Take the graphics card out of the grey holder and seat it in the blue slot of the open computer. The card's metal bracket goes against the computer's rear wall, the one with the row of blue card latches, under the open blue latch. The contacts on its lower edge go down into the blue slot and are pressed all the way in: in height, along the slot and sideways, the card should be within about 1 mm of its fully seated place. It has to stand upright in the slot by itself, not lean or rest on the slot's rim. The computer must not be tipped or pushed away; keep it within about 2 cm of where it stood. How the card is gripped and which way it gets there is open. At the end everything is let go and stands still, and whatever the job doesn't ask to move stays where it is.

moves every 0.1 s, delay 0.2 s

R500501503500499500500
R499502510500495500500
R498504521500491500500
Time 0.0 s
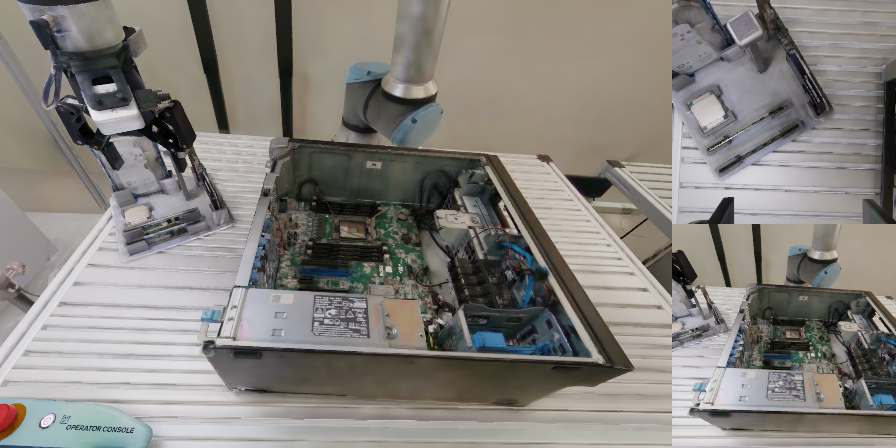C546 R433574340503600504600497504089

R497505531501486499500
R497507539501483499500
R498509543501480499500
R500510545500480499500
R502510543501480499500
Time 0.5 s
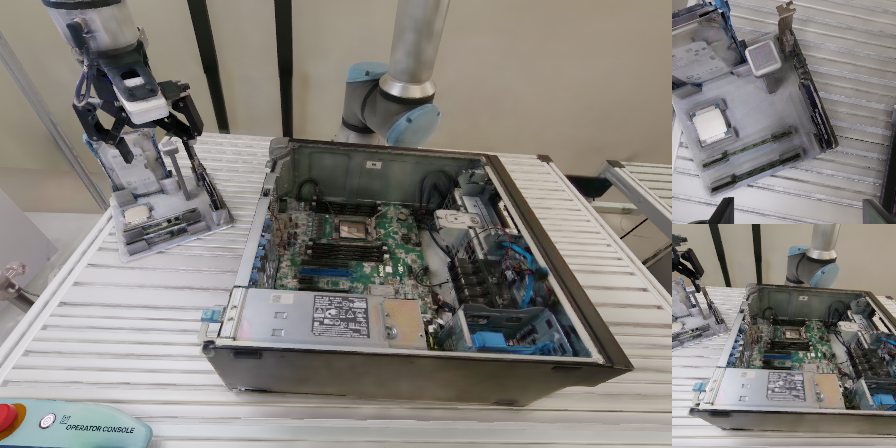C546 R432577354503600505597496525089

R504509540501481498500
R504508535501483499500
R504507527500487499500
R503505518500492500500
R501502508500496500500
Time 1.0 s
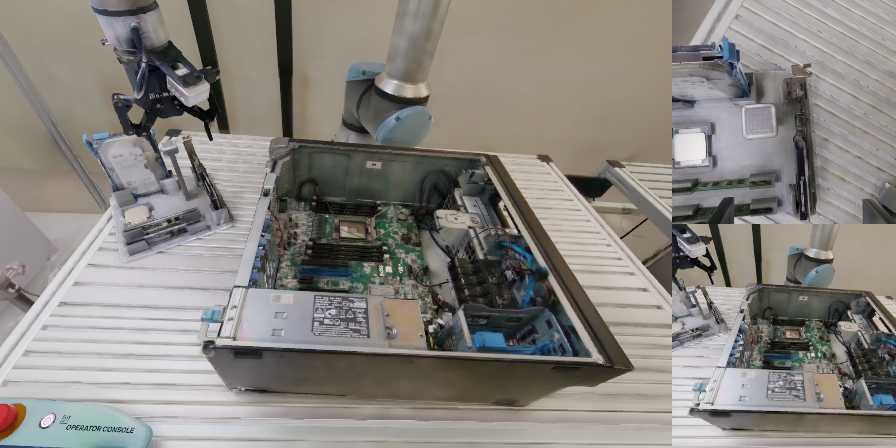C546 R434581371503600507586493551089

R500500502
hold
hold
hold
R500505501500500500460
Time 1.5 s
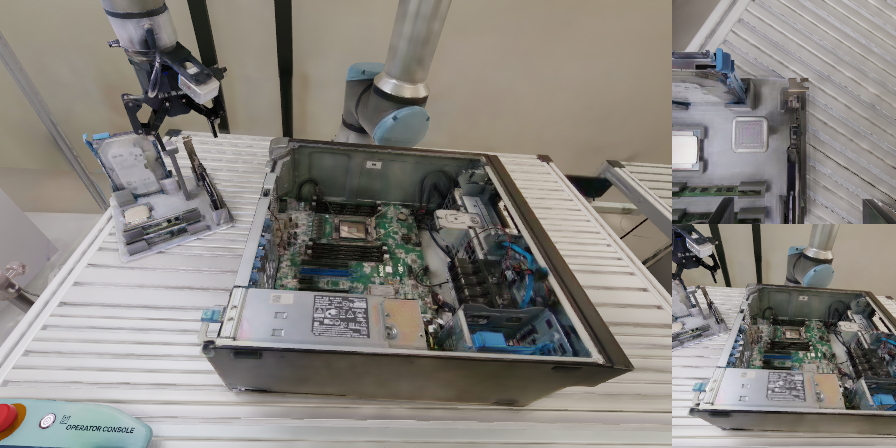C546 R434582373503600507584493554089

R500511502500500500460
R501514503500500500460
R501515503500500500460
R501515502500500500471
R501515502500500499482
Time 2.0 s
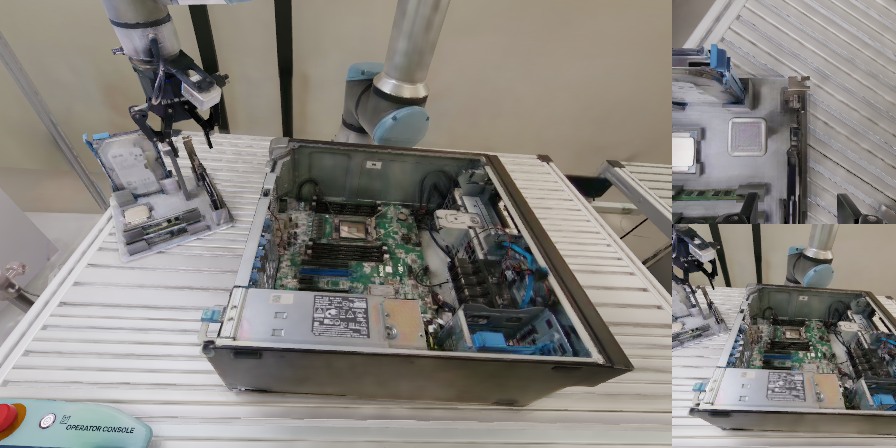C546 R434586373503600507584493554049

R500515502500500499491
R500516502
R501515501
R501515501
R501515501
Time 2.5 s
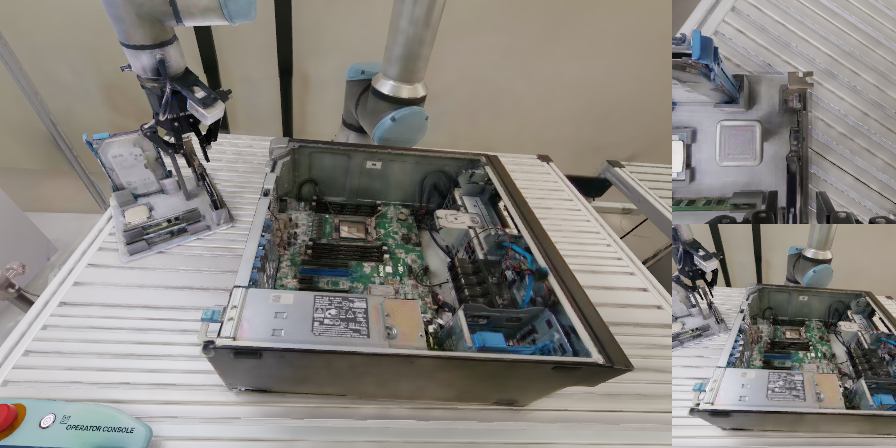C546 R434592374504600507584493554031

R500516501
R501514501
R500513501
R501512501
R500511501
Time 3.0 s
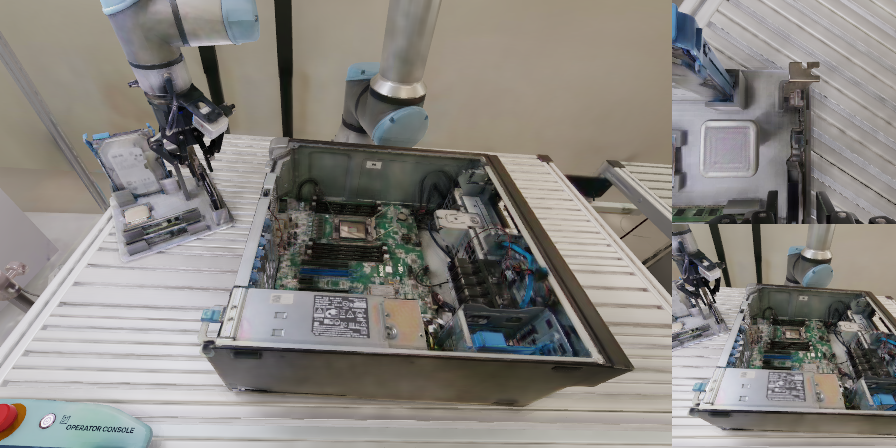C546 R435599374504600507584493554031

R501510501
R500509501
R501508501
R500507501
R500507501
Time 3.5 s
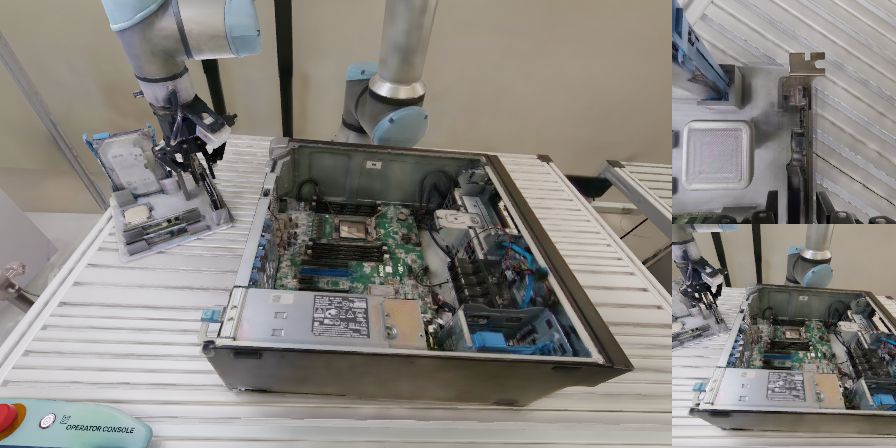C546 R435603375504600507584493554031

R500507501
R501506501
R501505501
R500504500
R500504500
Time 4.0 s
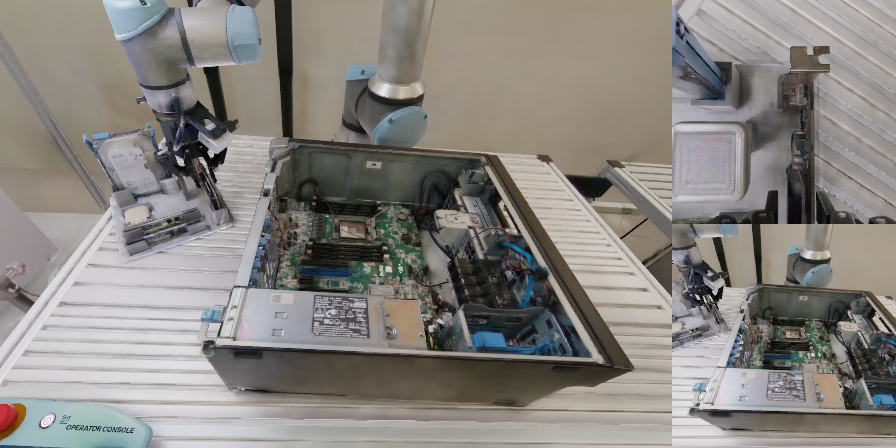C546 R435605375504600507584493554031

R500504500
R500504501
R501504501
R501503501
R501503500
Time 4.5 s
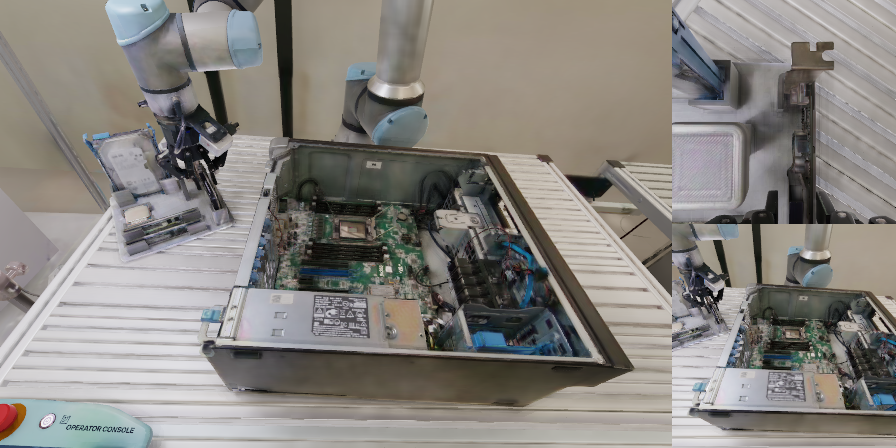C546 R435607375504600507584493554031

R500503500
R500504500
R500504500
R501504500
R501503500
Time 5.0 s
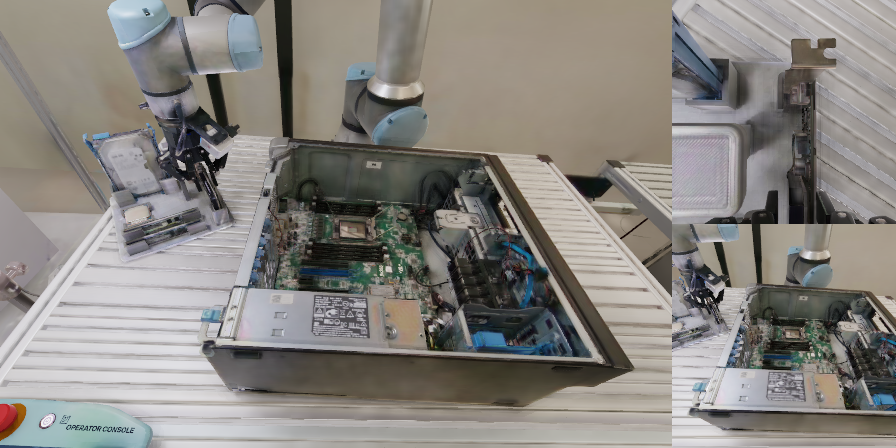C546 R435608375504600507584493554031

R501503500
R500502500
hold
hold
hold
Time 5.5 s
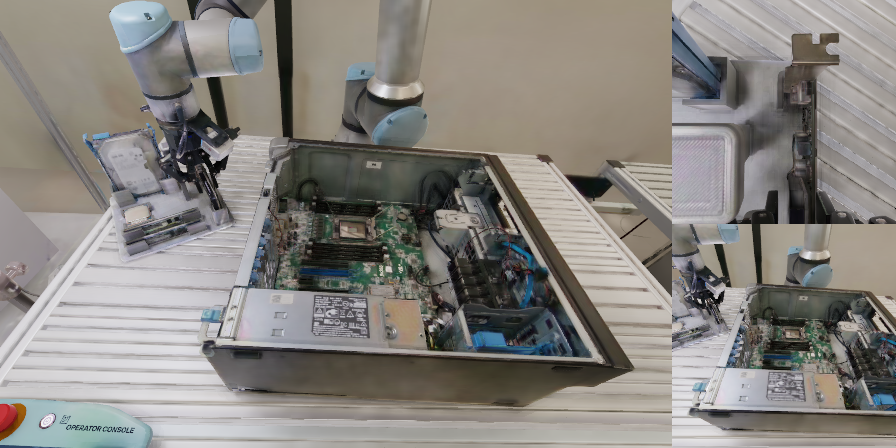C546 R435609375504600507584493554031

R500500500500500500469
R500500500500500500469
R500500500500500500470
R500500500500500500484
R500500500500500500486
